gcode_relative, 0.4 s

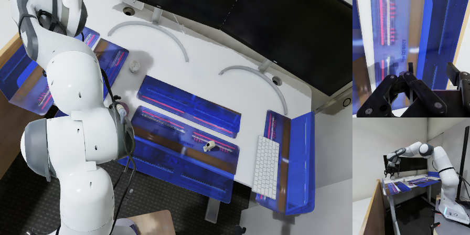R 728 141 173, 18 28 -94, 34 88 33, 58. Camera -10 -4 994, 42 -31 -85, -14 -95 28

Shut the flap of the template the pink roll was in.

G91 G1 X13.3 Y27.9 Z3.7 A1.6 B0.3 C-0.5 S58.7
